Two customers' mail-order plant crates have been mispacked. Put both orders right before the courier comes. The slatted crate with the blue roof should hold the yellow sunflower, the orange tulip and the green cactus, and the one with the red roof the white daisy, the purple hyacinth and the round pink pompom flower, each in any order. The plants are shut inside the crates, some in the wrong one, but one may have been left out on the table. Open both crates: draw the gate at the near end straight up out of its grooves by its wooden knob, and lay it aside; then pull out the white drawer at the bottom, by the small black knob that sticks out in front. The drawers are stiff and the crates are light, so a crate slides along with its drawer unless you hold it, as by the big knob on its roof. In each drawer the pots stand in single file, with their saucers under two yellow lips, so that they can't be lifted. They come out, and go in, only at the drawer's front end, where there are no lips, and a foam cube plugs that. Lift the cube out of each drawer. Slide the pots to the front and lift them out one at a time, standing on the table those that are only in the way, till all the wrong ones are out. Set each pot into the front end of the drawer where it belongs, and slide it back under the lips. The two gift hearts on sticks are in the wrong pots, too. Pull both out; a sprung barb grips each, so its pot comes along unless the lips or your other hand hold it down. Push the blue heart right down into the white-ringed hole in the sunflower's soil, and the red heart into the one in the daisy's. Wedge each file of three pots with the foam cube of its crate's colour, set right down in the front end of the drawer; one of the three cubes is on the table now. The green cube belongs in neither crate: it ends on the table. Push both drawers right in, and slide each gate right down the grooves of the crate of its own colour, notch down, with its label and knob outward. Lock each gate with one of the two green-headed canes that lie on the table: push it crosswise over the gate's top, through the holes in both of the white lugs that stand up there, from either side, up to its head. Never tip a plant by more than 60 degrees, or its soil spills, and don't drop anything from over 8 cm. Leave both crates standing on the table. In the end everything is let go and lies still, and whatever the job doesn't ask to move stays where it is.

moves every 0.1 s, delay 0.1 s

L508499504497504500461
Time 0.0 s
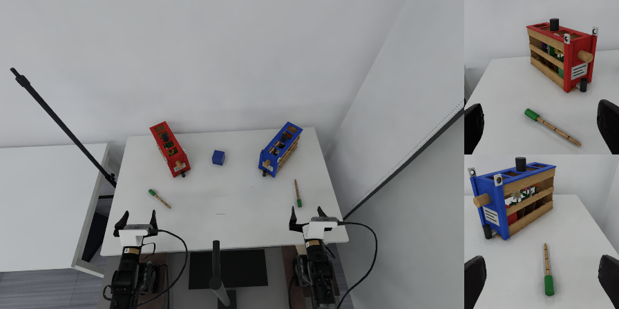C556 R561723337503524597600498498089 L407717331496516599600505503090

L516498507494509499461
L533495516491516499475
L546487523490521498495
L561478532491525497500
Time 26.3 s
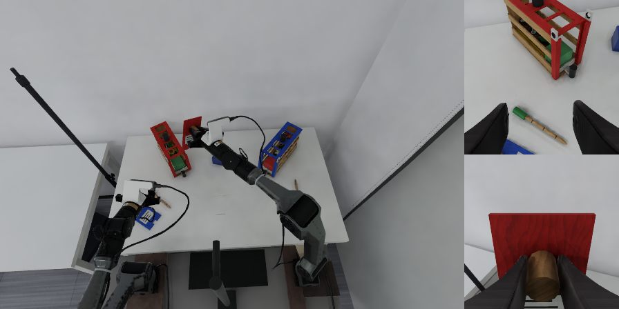C556 R459678396435519573574536557022 L412704350503557582600506493050

R547524486475505506490
R547529485475508505490
R552534482474511504490
R563538478470515505490
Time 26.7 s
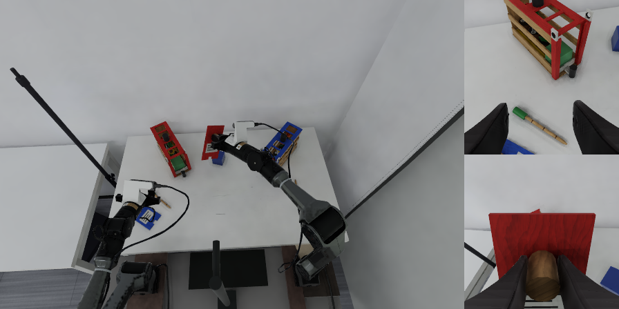C556 R479682389437538568575551542022 L412704350503557582600506493050

R565540476470518505490
R563543474470520505490
R561545471471522504490
R559546470472524504490
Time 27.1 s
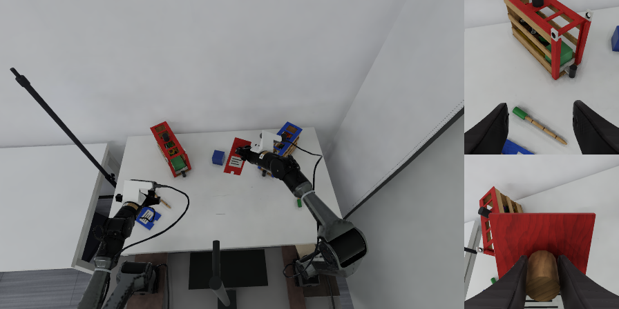C556 R503691378450558564580558510022 L412704350503557582600506493050

R558547468473526503490
R556548466474527503490
R550558468472527501490
R544567471469526500490
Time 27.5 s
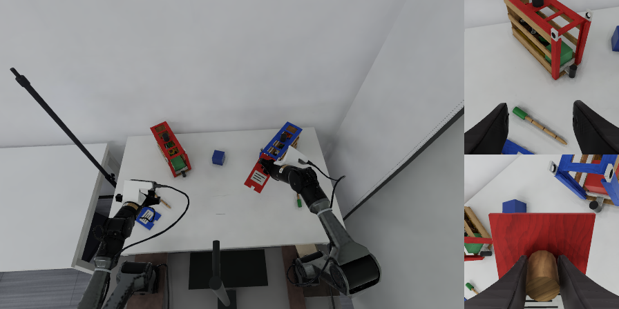C556 R526701365469575559579555473022 L412704350503557582600506493050

R528582482466519498490
R514592490464512497490
R502592495465506497490
R497588494467503497490
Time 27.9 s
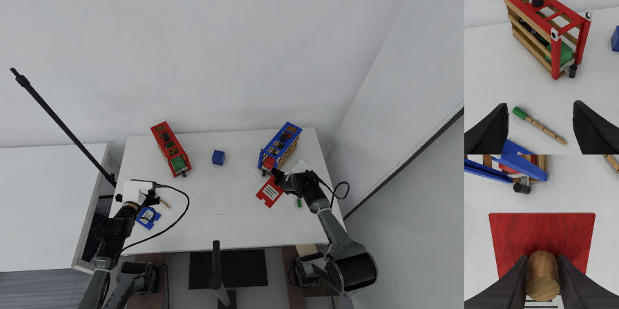C556 R537719359484591540574537444022 L412704350503557582600506493050

R495577493471502498490
R495570492474502498490
R494563492476501499490
R494558492478501499490
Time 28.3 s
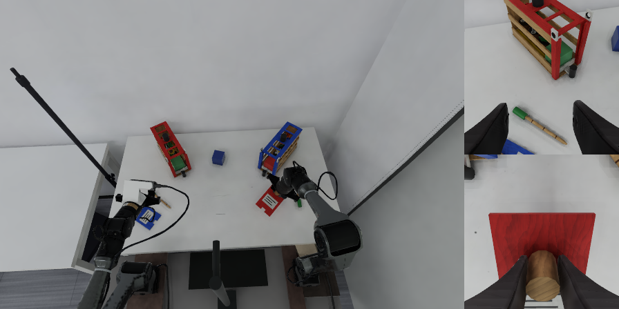C556 R538738359491598517574518436022 L412704350503557582600506493050

R493552492480501499490
R493548490482501500490
R493542488484502500490
R494537487485502500490
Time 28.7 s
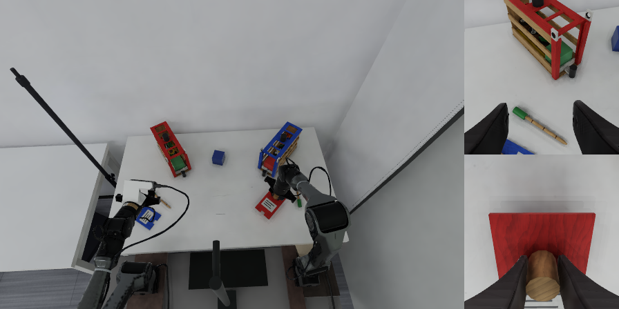C556 R538749360494600504575507434022 L412704350503557582600506493050

R494529486487502501490
R494524486489501501490
R494521485490501502490
R494520485490501502490
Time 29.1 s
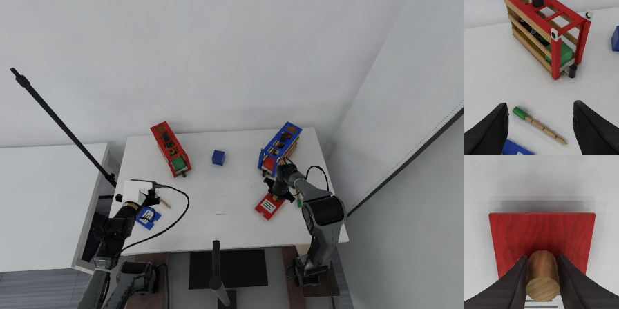C556 R538752360495600501575504434022 L412704350503557582600506493050

R494520485490501501490
R494520485490501501490
R495517486491501502490
R496511489494502502490
R498506492496501501490
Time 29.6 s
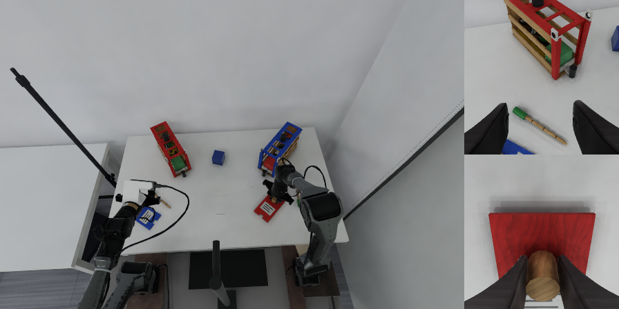C556 R537756358495600496574501433022 L412704350503557582600506493050

R500503495
R500501497
R500501497
R500501498
R500501497
R500501498
R500501498
R500501498
R500501498
R500501498
R500501498
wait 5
R500500499499500500529 L500500500500500500495
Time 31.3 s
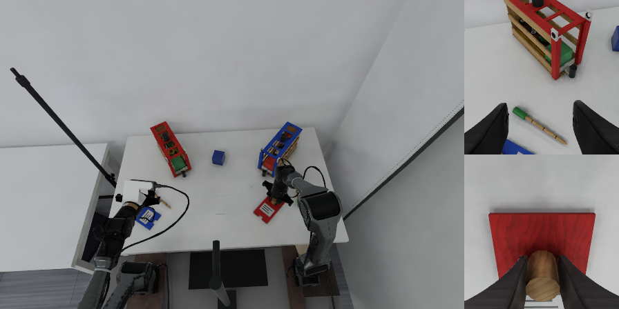C556 R536756357494600494574501433022 L412704350503557582600506493050

R501500499499500500529 L500500500501500500495
R500499501501500500520
R500496505504500500500
R500496506504500500500
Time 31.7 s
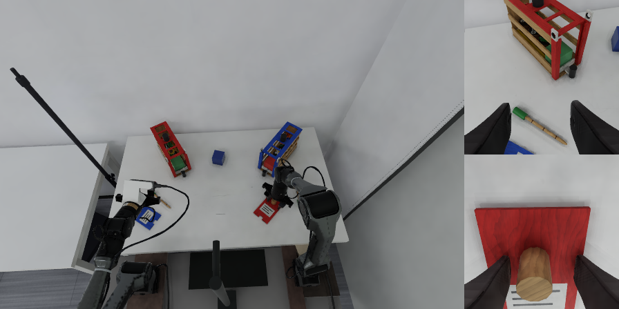C556 R536758355495599490574497433050 L412704350503557582600506493046

R500496506504500500500
R500497506503500500500
R501488505 L508504504499503500500
R503480504 L516508508498506500500
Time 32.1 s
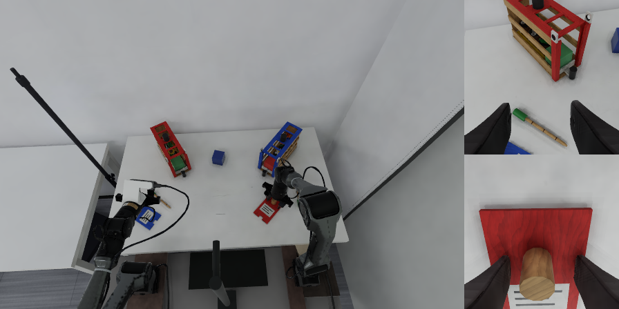C556 R536757356494599492574499433050 L413704350503556583600506492046

R504465509505499501500 L530512516498511500500
R505454513508498501500 L541515521498515501500
R507442523517495501500 L555517526498518501500
R507435531525492502500 L564516528499520501500
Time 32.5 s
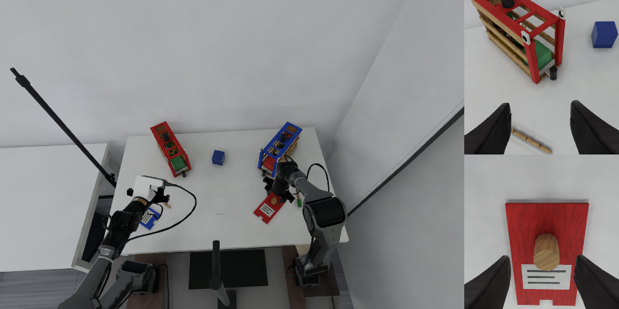C556 R536746359492600499574505433050 L423709355514559579598506479046

R509428533531490501500 L570514529501519500500
R510424533534489499500 L572512528502519499500
R514427540534486494500 L573512527503517498500
R517430550534483489500 L573513525504516497500
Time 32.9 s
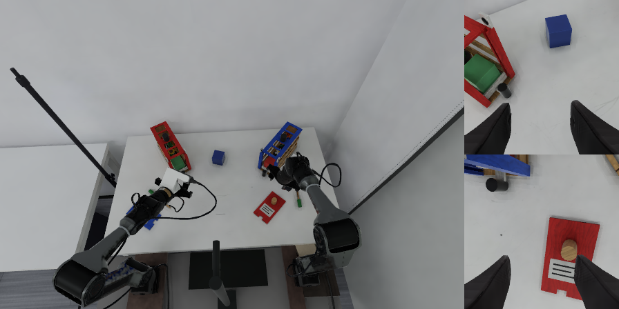C556 R538725367488596526580525446050 L445718366530563572590507457046

R520448566528479482500 L573514523504515496500
R522463578522476476500 L573513522505514495500
R521481585520475474500 L573513520506513494500
R520493587521474475500 L573511519507512493500
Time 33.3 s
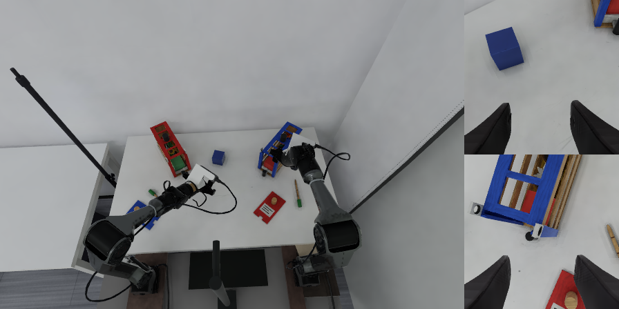C556 R542711384493588547594522473050 L469729374543562565581505442046

R518496578523477480500 L573509518507512491500
R517492569525479483500 L573507517508511489500
R515486554524485488500 L572505516508510487500
R512481543522490492500 L571502515510510487500
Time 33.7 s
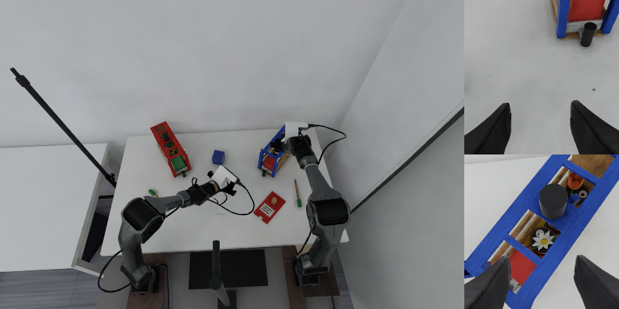C556 R547716405496581558600505501050 L493743380555558560572503431046

R508478530517495496500 L562496514509508486500
R505479521513498499500 L555489512509507486500
R503480515511500500500 L541480510509505488500
R503479515511501500500 L531472509508504489500
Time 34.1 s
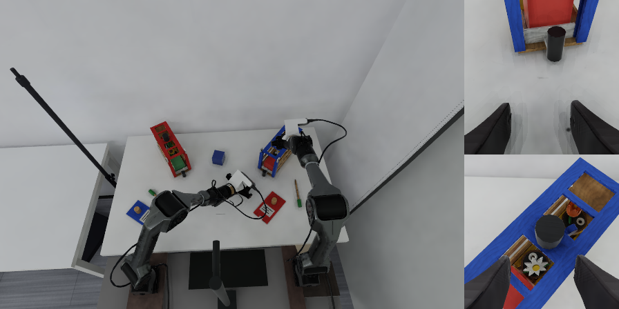C556 R548716410494577564600500508050 L511755384565551556565500424046

R503479515511501500500 L519464508507502491500
R503479514510501500500 L512461507506500492500
R503481512509501500500 L507461506505499494500
R503484509507500500500 L506461506505499494500
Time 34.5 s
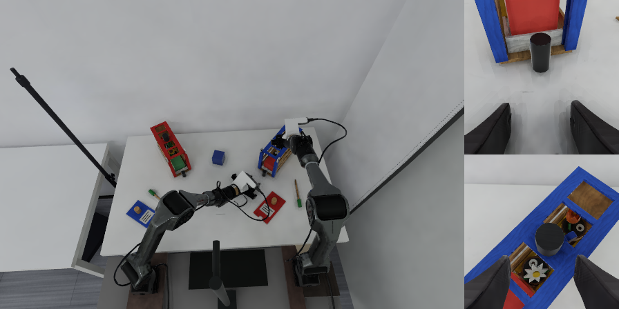C556 R548715412494574567600501508050 L517757384569548555563500422046

R502489506505500500500 L505461506505499494500
R501492503503500500500 L504461506505499494500
R500495501 L504462506505499494500
R499496500 L504468505504499495500
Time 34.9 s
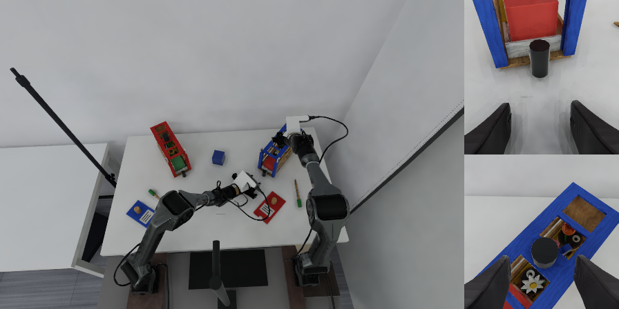C556 R549712414495571570600500508050 L517754385569546556563500422046

R499497500 L502479503503500497500
R500498500 L501490502
L500498501
hold
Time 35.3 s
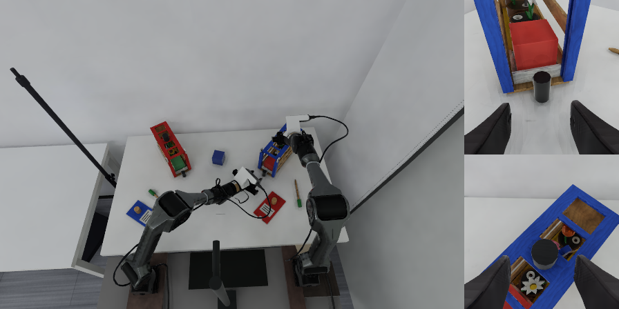C556 R549712414494571571600500508050 L518748386570541558563500423046

hold
hold
R500507504500500500510 L507504505
R501515509500500500510 L515508510
R501521513500500500506 L523515516
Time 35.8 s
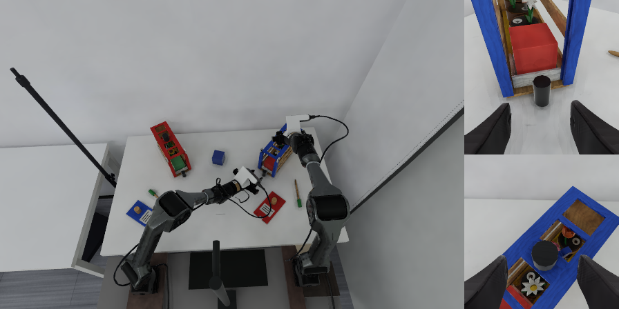C556 R549711415494570571600500508057 L519747387571540558563501422046

R501527515 L527521518
R500527514 L524521515
R500524513 L520517511
R500516509 L512510505
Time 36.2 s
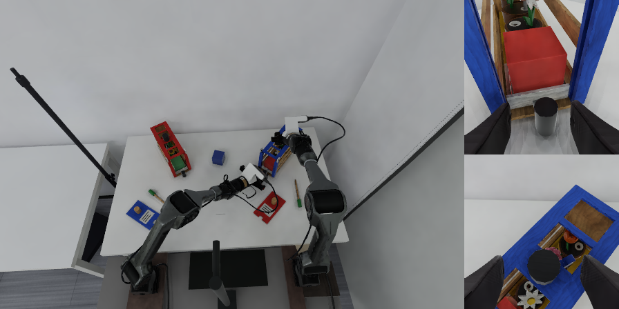C556 R549718419494570571600500508060 L527752394570541558563501423046

R500509505 L506505501
R500505502 L503502498
R500504502 L502501498
R500504501 L502501498
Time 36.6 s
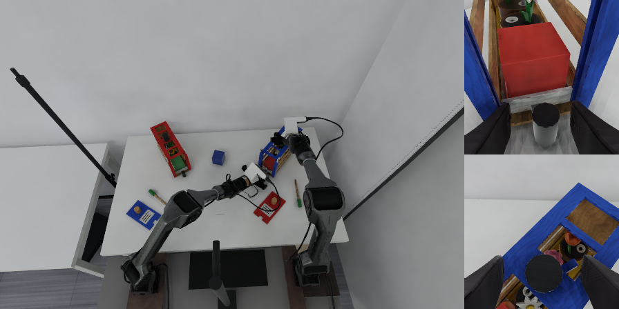C556 R549720420494570571600500508060 L529754395570541558563501423046

R500504501 L501501498
R500504501 L501501498
R500503500
hold
hold
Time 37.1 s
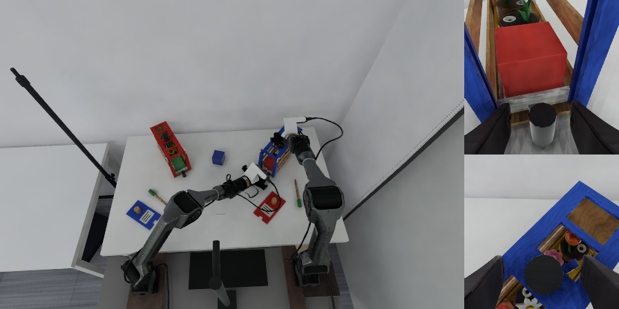C556 R549721421494570571600500508060 L529754395570541558563500423046

hold
R500501500500501500460 L500500500500500500460
R500501500500501500460 L500500500500500500460
R500501500500500500460 L500500500500500500470
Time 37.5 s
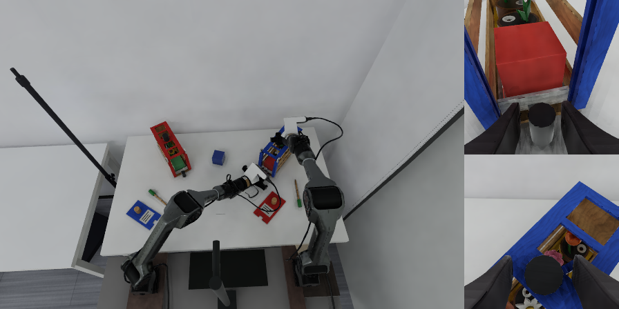C556 R549721421494570571600500508036 L529754395570542558563500423025

R500501500500500499474 L500500500500500500483
R499501499499500500474 L500500500500500500483
R499501499500500500474 L500500500500500500483
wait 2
L494500493
L488501487
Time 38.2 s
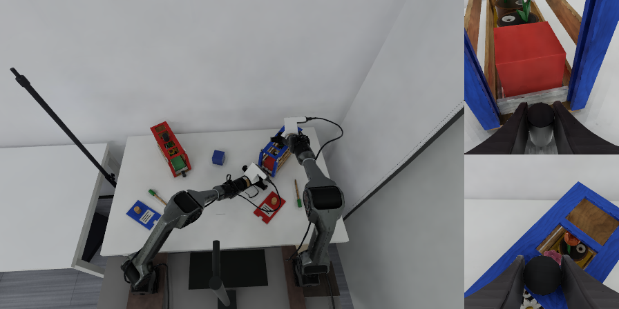C556 R549721421495570571600501507027 L529754395570542558563500423019

L478503475
L472503466
L467504461
L465504459
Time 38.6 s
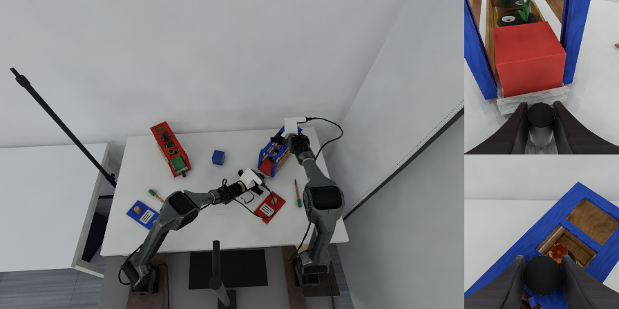C556 R549721421495570571600501507027 L523754387571541557563500422019

L465504458
L465504457
L465505457
L465505457
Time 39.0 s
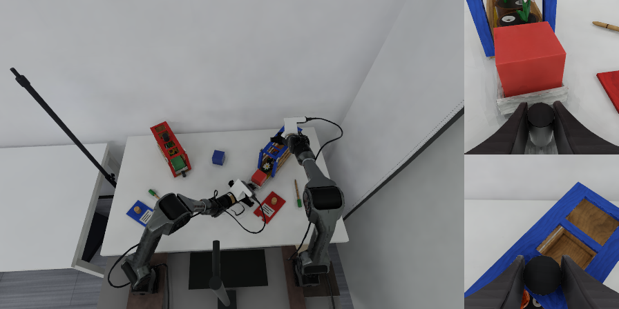C556 R549721421495570571600501507027 L512754374571541557563500422019

L466505457500500500490
L466505458
L471505464
L476505469
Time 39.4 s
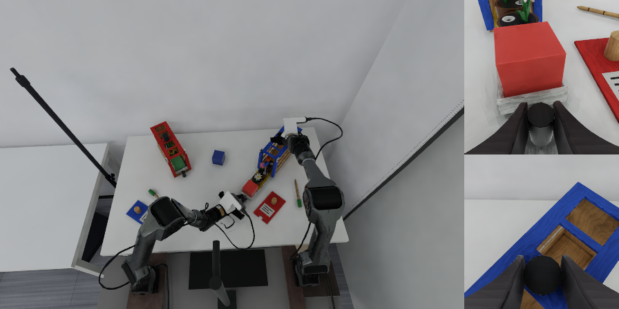C556 R549721421495570571600501507027 L502754361571541557563500422019

L481505476
L484505479
L489504485
L494504491
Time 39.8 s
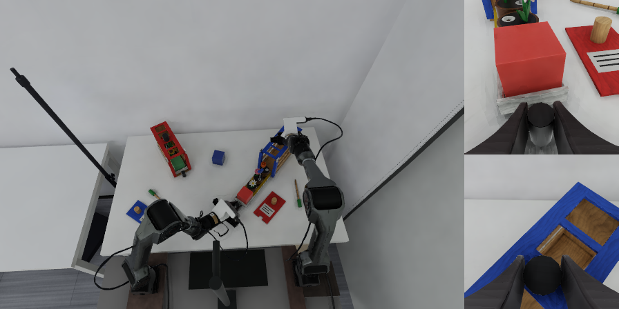C556 R548721421494570571600500507027 L497754354571541558563500423019

L497504494
L497504495
L497504495
L497504495
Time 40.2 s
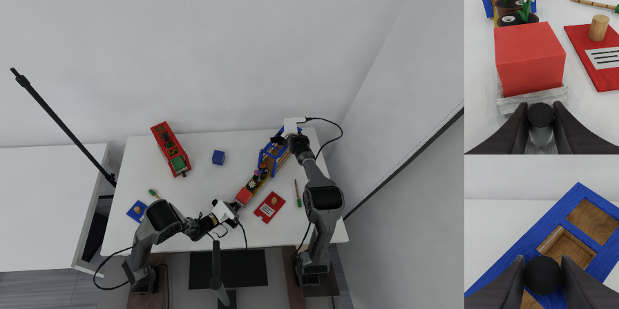C556 R548721421494570571600500507027 L496754353570541558563500423019

L498504496
L499504497
L499504498
L499503498
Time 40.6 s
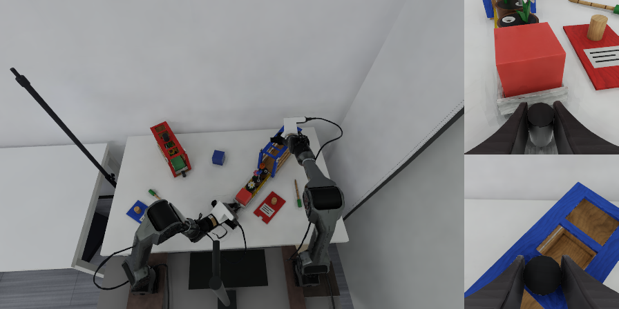C556 R548721421494570571600500507027 L496754352571540558563500423019

L499503498
L499503498
L499503499
R501500500499500500534 L499503499499501502528
R501500500499500500534 L499503499499501502528
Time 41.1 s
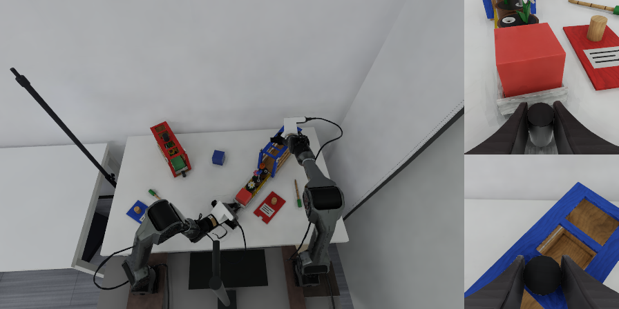C556 R548721421494570571600500507029 L496754352571540558563500423021

R501500500500500500528 L499503499499500502522
R500497501501500500508 L499502502
R499496502 L499501503
R499496501 L499501503
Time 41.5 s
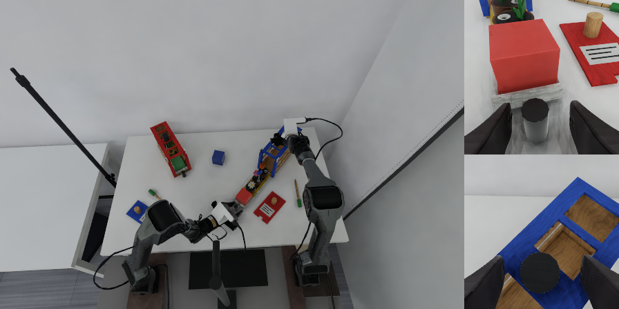C556 R549722420495571570600500508060 L496755351571541557562500422045

R499496501 L500500503
R499488497 L494493498
R499480492 L488487494
R487466485504498501500 L478473495501498498500
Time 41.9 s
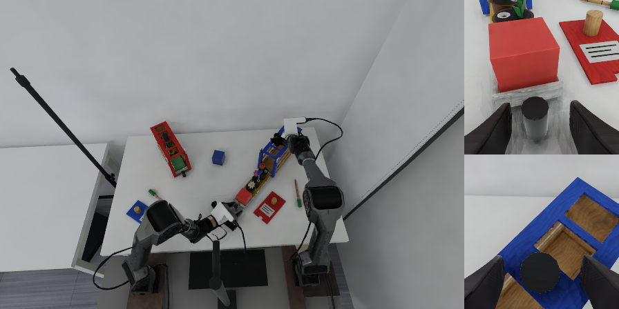C556 R549721420495571570600500508060 L495754351571542557562500422045

R474457481506495502500 L471464497501496497500
R452458481511490503500 L467450506503493495500
R434465483513486504500 L465442513505491493500
R423487493512484504500 L461439515506489493500
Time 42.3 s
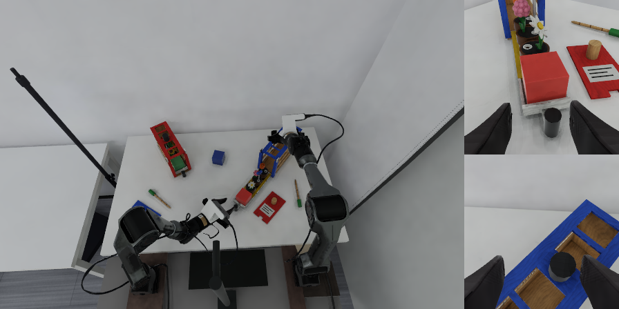C556 R541708415489565576599501514060 L487738350570535562566500425045

R420503502510484504500 L457440513506489493500
R420517505508485504500 L452447516504486495500
R421527506505486503500 L447453522502484497500
R422532501504487503500 L444466534497480502500
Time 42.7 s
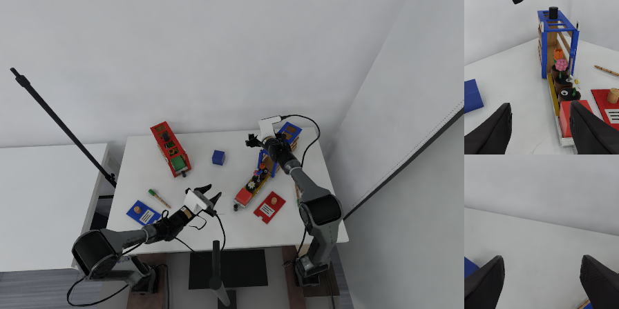C556 R515709413472556578595503532060 L472715355564523574576500434045

R422531498505487503500 L444476545492478505500
R423527493506488504500 L446487555486478508500
R424526490506488504500 L446496560482477509500
R425526484506489504500 L447502562480478509500
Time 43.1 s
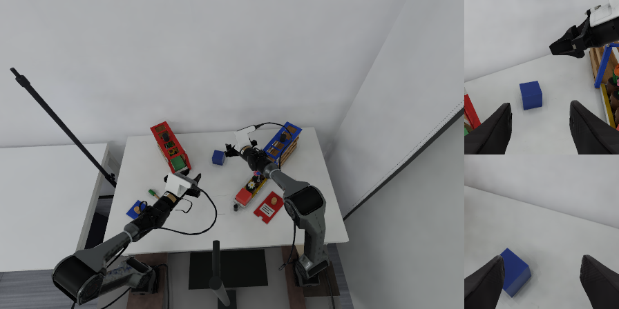C556 R490721410459553574589504546060 L452705368542530585590500456045

R426526480507489503500 L448506563478480508500
R429525475508490503500 L450508564478482506500
R431525472508490503500 L451508565479483505500
R435524468508490503500 L456510566481486503500
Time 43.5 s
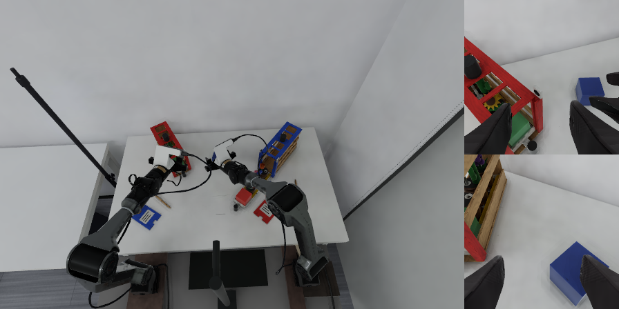C556 R467734402449550570582504557060 L434703388519551584597501477045

R437524465508490503500 L459511567482487501500
R447519467507492503500 L465514559485490501500
R455513470507493503500 L471515549488492501500
R467505478507495503500 L479513534491495500500
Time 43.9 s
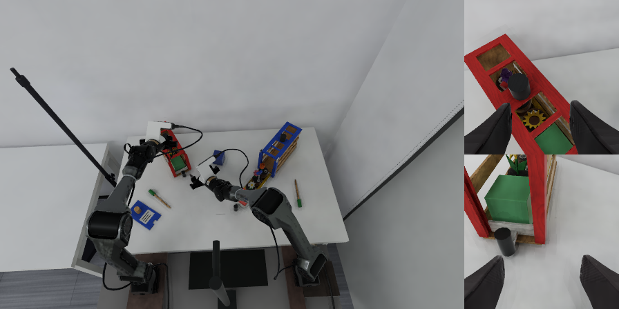C556 R449747389441547566575502566060 L420705409507565576600500491045

R476499485506497503500 L484509523494496499500
R485492493505498503500 L491505512496498499500
R491488498504499503500 L495501505
R494486500504499502500
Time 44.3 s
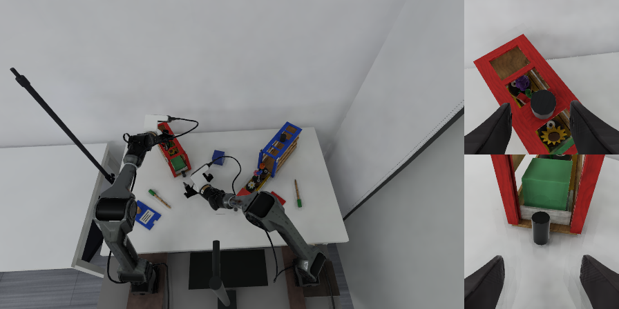C556 R443751383439546565573501568060 L415709416504570572600501494045

R495486501504500502500 L501498500
R495486501504500502500 L501497500
R495486500504499503500 L501498500
R495488500503499502500 L501498500
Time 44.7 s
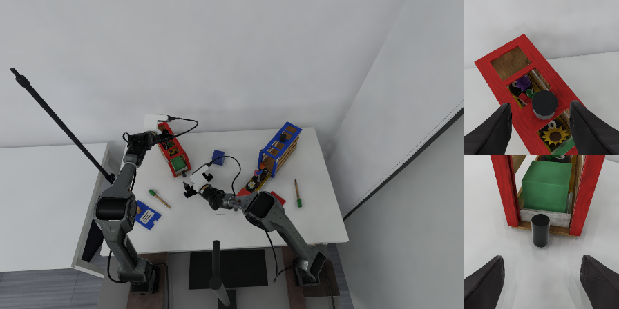C556 R443750384439545565573501568060 L414709416504570571600501494045

R496491500
R497493499
R498494499
R499496500
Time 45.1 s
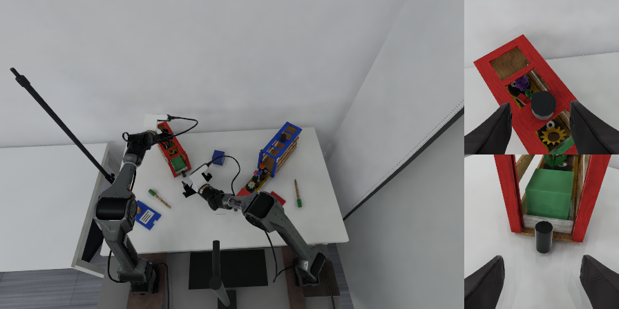C556 R442749384438543566573501568060 L415709416504570571600500494045

R500497500
hold
hold
hold
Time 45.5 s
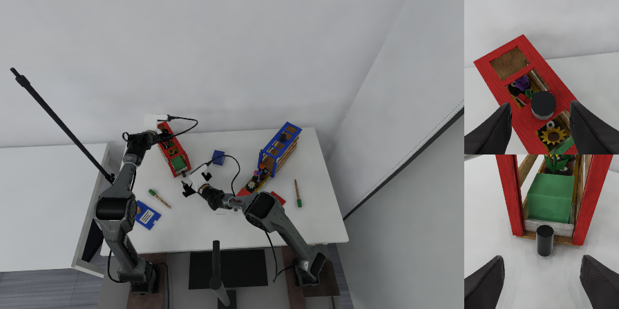C556 R441748384438542566573501568060 L415709416504570571600500494045

hold
hold
R496505509500500500486 L502510503500500500515
R492508518500500500486 L505521507500501501515
R485515526500500500492 L505526510500501501508
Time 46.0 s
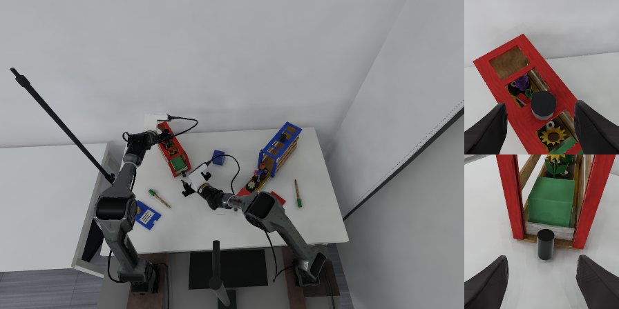C556 R440747385437541566573501569050 L415710417504570571600499495056

R483523530 L504529512
R486525525498500498500 L505526511
R489522520498500498500 L505521510
R495515512497501499500 L504512506
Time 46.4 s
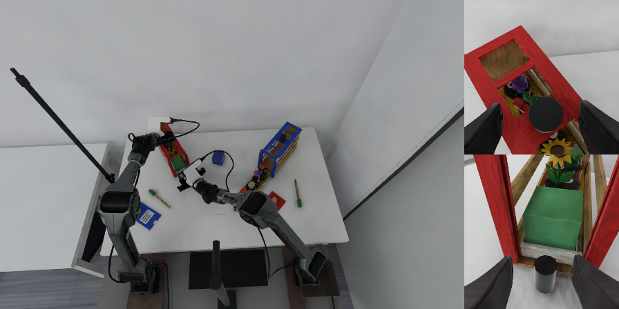C556 R433751393436540566572500569046 L415718421504571570600499495060

R500509507498501499500 L504504503
R503506504497502499500 L504499501
R504504504498502500500 L504497501
R503504503 L503497501
